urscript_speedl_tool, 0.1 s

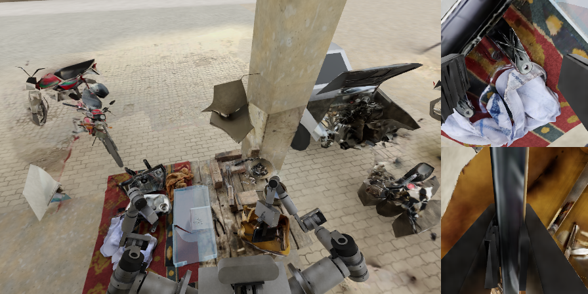R 230 1096 385, -17 79 -59, -47 46 75, 9. L -408 1047 440, 0 100 0, 78 0 -62, 72. Camera 1206, -1 72 70, 100 1 0

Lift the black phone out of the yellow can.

speedl(in_tool([0.022, -0.059, -0.085, 0.00, 0.00, 0.00]), a=5) # right
rq_move(240) # right
speedl(in_tool([0.000, 0.000, 0.000, 0.00, 0.00, 0.00]), a=5) # left
rq_move(0) # left
